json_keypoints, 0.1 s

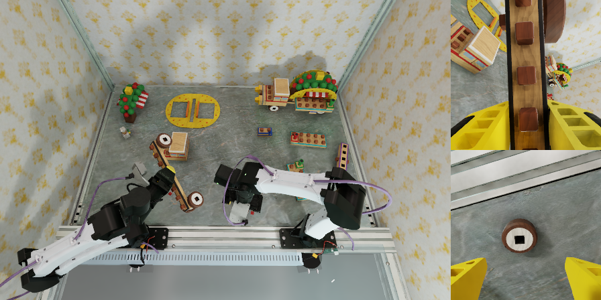R 106 -63 76, -2 4 -100, 25 97 3, 78. L 178 185 201, 89 -38 -25, 2 -52 85, 31. Camera -165 3 954, 49 -1 -87, 0 -100 1
{"right": {"points": [108.8, -67.1, 195.9, 94.0, -109.9, 74.5, 118.4, -15.2, 77.6]}, "left": {"points": [71.2, 229.8, 231.0, 178.8, 171.5, 222.5, 177.6, 198.0, 178.9]}}

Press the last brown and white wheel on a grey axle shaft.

{"right": {"points": [108.2, -69.2, 189.5, 96.0, -117.5, 69.9, 119.6, -22.5, 69.1]}, "left": {"points": [71.0, 230.6, 233.0, 178.6, 180.7, 212.2, 178.2, 190.8, 195.0]}}
